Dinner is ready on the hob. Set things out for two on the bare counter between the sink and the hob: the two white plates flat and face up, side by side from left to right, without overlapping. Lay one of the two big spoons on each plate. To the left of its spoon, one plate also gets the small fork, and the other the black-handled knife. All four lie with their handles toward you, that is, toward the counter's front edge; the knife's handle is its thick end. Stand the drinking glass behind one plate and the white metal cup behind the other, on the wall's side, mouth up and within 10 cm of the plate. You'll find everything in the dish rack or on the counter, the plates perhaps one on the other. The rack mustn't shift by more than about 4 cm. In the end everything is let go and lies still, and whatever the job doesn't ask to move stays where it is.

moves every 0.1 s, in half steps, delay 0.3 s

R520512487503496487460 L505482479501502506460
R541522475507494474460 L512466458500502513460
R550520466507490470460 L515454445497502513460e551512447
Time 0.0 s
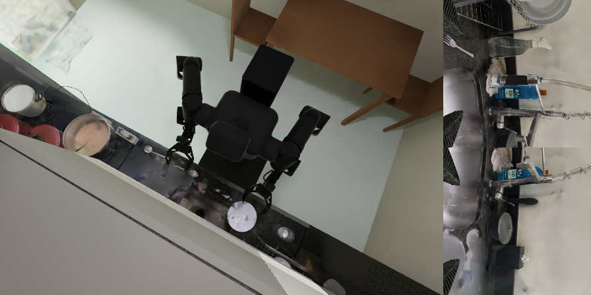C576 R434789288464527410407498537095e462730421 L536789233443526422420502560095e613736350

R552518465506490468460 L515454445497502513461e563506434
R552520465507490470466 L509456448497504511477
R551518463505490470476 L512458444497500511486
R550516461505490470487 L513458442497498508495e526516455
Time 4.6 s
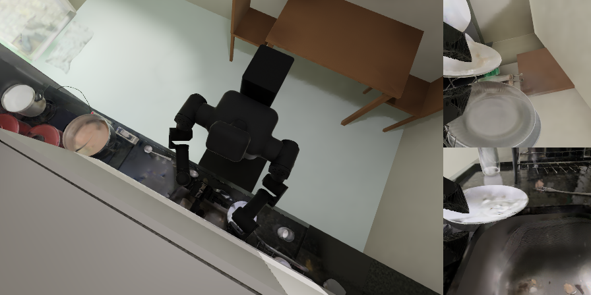C576 R511833239569558457451581531027e445781342 L547769157553499415418522448035e571783271

R508502494e480492492 L505500488502500499500
R504508495 L507500487
R508506494 L509500487
R509504491 L509500487
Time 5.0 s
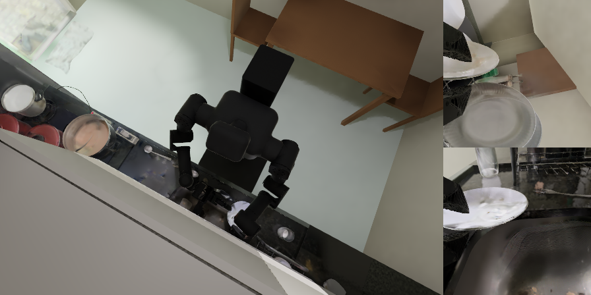C576 R515834237569558456452582531027e446781340 L550769153553500415418522448035e572782269

R512502492 L508500485502502499500
R506504495 L505500488
R503504496e487494496 L504500495
Re485494497
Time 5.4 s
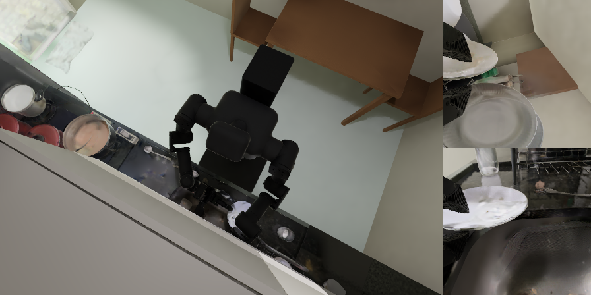C576 R516835236569558457451582531027e445780338 L551769151553500415418523448035e572781268

R496504502
R496504502
R496504502
R496502502
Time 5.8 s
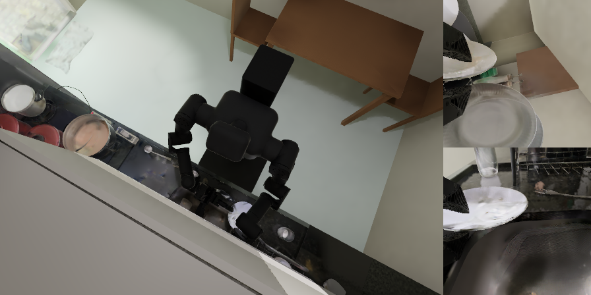C576 R517835235569557456452582531026e444780337 L552769150553500415418523448035e573781267

R496502502
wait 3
R500502500500500500474 L500502500500500500465
R500502500500500500474 L500502500500500500465
R502498499500500500482 L500500500500500500475
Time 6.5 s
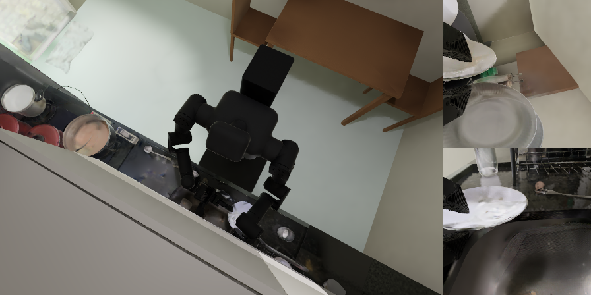C576 R517835235569558456451582531026e444780337 L552769150553500415417523449035e573781267

R504496498500500500495 L497502499500500500489
R502498499500500500495 L497502499500500500490
R502498499499500498495 L497502499500500500490
R504496498 L494482492500502500490
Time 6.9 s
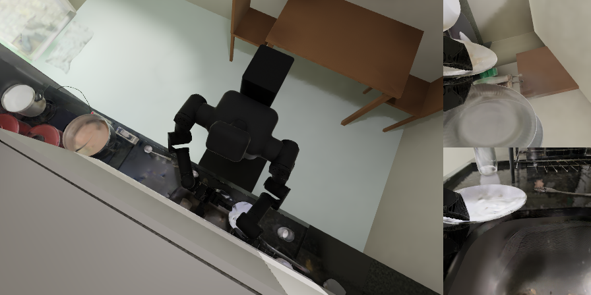C576 R516835235569558456451581531006e444780337 L552769150553500415418523448011e573781267

R505496497 L490464485500504500490
R505486497498500496495 L487448480
R504476498494500492495 L491440478496504502490
R500466500491500487495 L492442479498504501494
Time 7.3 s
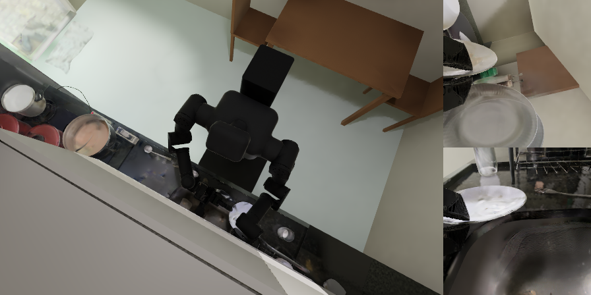C576 R517835235569558456451582531006e444780337 L552768149553501415417525449011e572781266

R495466503491500487500e476492510 L493440481
R494466501490500485500e474492511 L494438480496502502500
R496462500490500485500 L494440480
R497474499493500490498 L499458489
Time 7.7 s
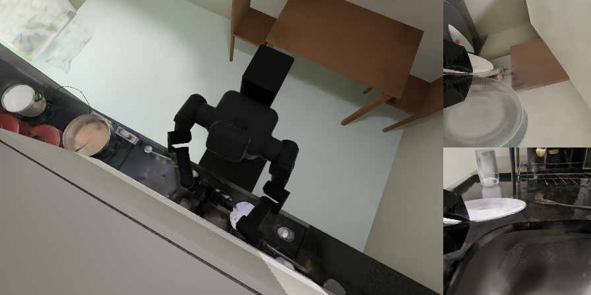C576 R518830235572551454457586528003e443779339 L549760145549502413415525453004e570779261

R499486498 L503476496
R502492499 L503490501
R502492499 L503492501
R501492497 L503492501
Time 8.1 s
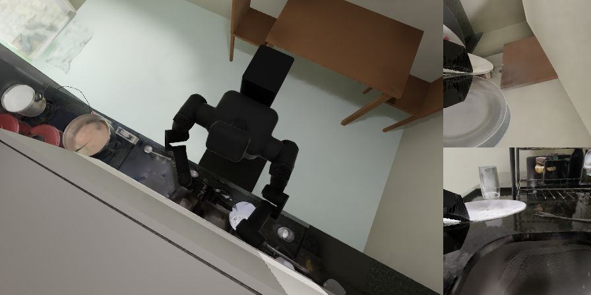C576 R517826235576544452463590523003e440779340 L547752142548502412415524454004e568776257

R501494497 L504492503
R501496497 L504492503
L503494501
L502496499
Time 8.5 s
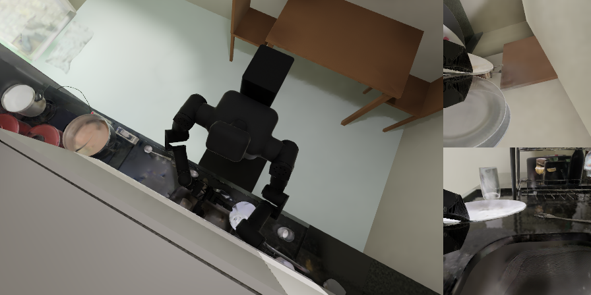C576 R517825235576543451463590523003e440779341 L547752142548502412415524454004e568776257

hold
hold
hold
hold
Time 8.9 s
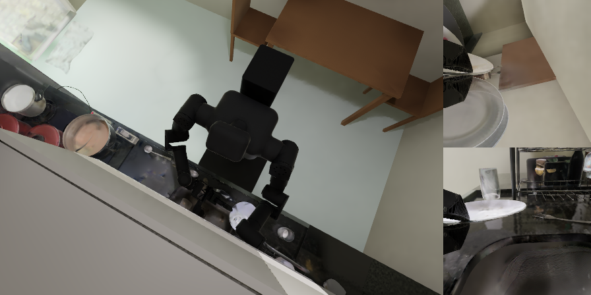C576 R517825235576543451464590523003e440779341 L547751142548501412415524453004e569776257

R475496513502514499498 L492494524492508497496
R450492525503528496498 L484488548483516497496
R436500542507534496498 L477492561482522496496
R439502547507534496498 L477494561484522495496
R440500544504534495498 L478492563484520495496
R442502545504532495498 L475494562482520496496
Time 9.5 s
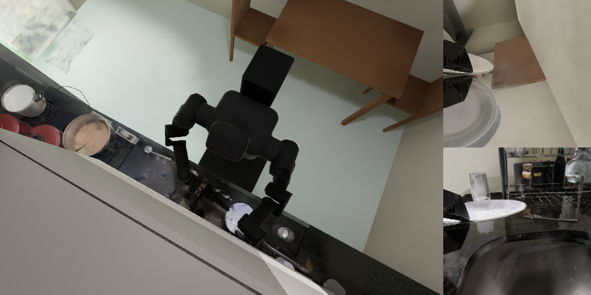C576 R510823236570542442469591527003e440779351 L546748148543493410412521457004e575778261

R442502545505532497498 L475496562483522493496
R441502543505532497498 L475500562485522492496
R441502543505530497498 L476498564483522493496
R441502543505530497498 L476500564483522493496
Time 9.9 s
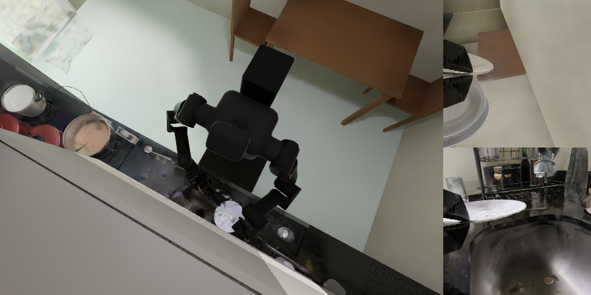C576 R497822243555541427479591536003e441776370 L542745160529479407407518467004e588779270

R441502543504530498498 L476504564485522492496e556484539
R443504542503528496498 L476506564487522491496e551482534
R443506542505526497498 L478510563487520488496
R440506542504528498498e538472552 L478508563485520488496
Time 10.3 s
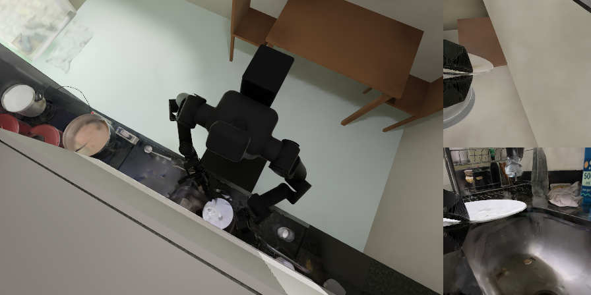C576 R484821250538542417490591541003e445771385 L538743172515465407404518478004e601776276

R439504540502528499498e541472549 L478510563486520489496
R442506541504526498498 L479516560486518487496
R441506539504524498498 L479520560487518484496
R441506539502524499498 L479522560489518483496
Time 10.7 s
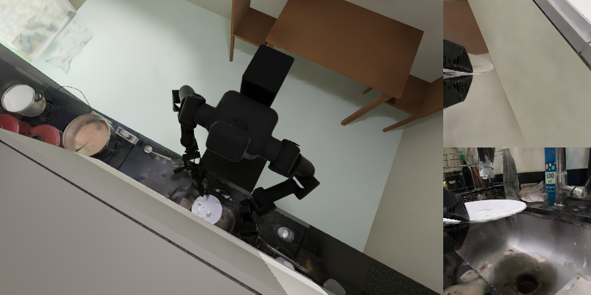C576 R471821257521542412500590543003e451766396 L533742185499454411403523489004e611771280

R439508540503524501498 L481526559489518483496
R441508539503524501498 L481530559488516481496
R440508537503524501498 L483536556491514478496e524478512
R440510537502522499498 L483540556491512478496e523478515
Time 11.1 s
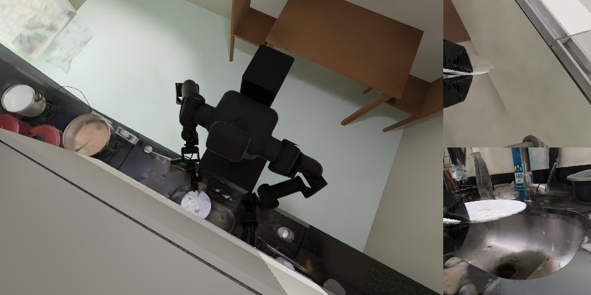C576 R458822264506543410509590544003e456761403 L529744197483445418405532498004e619765281

R439508535500520500498 L488546551493510477496
R439510538501520502498 L486548548494508474496
R439510538504520503498 L487552545495508473496
R439510538504520503498 L486554543495508473496
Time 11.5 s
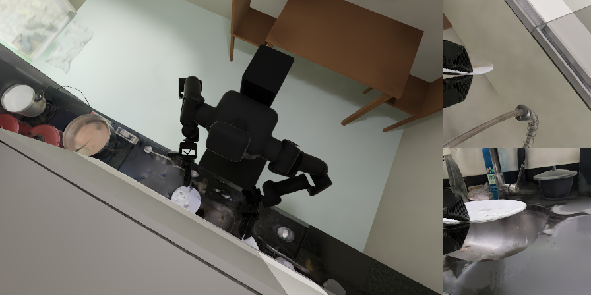C576 R446823271491544410516589542003e461757407 L526750208467442425411546503004e624760283

R438506536503520501498 L483554542495510473496
R439506538503520501498 L482554540495512473496
R439506538501518502498 L481554541495512473496
R439506538501516502498 L478552540498514474496e511486503
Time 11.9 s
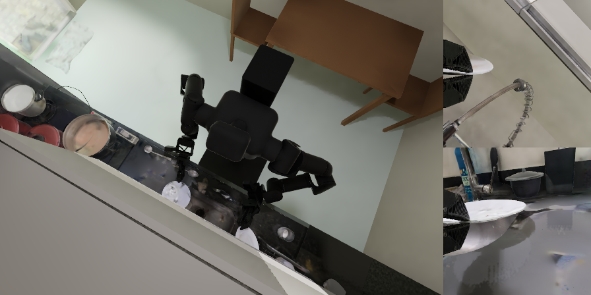C576 R433824278478544413521589540003e464755409 L523759218453445431421561505004e627756283

R436506537504516503498 L476550541498516474496
R436504537504516503498e513496504 L477550539496518475496
R438502536503516501498 L474550538499518476496
R439502538503514501498 L473548539499520476496
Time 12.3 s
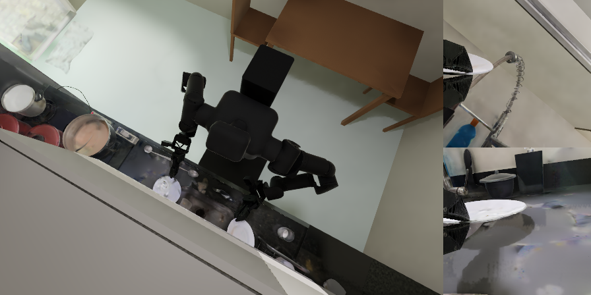C576 R420825285467544417526589537003e466753410 L518768226437453439435575510004e630753282

R439502538502514504498 L473544539499522476496
R437502539502512504498 L472544537499522476496
R439500538503512501498 L468542539499524476496
R438498536504512503498 L467542537500524478496
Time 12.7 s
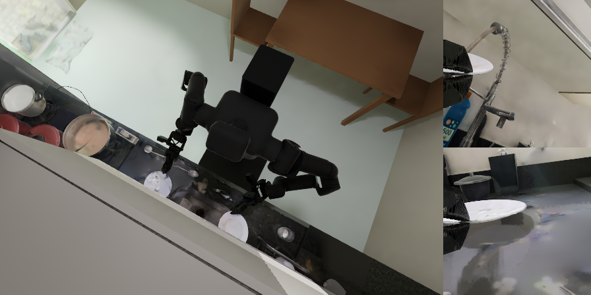C576 R408825292457545422529589535003e467752411 L512778234421465450451586516004e631750279

R438498536504512503498 L466540535500524478496
R436500537504510503498 L466540535500526478496
R435498535504510503498 L465538533500526478496
R437496534504510503498 L464538532500526478496
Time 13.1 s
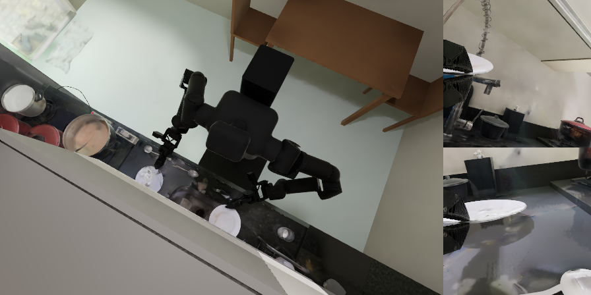C576 R395825300450545426532589533003e466752411 L505787242409479464470593523004e631747275

R439498534503510501498 L465536533501526479496
R439500534503510501498 L466534531502526481496
R463500519502506504498 L479518515501516488496
R471504515502504504498 L479514511502512490496
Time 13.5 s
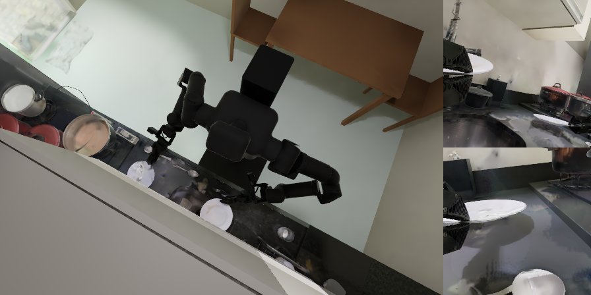C576 R383825307444546431534589532003e464751411 L498796249402496483491596527004e630747271

R471510515 L477522521503516487496
R468512516503504501498 L475520522501516488496
R481504507 L484510508501508493496
R492508502 L488506506503506496496
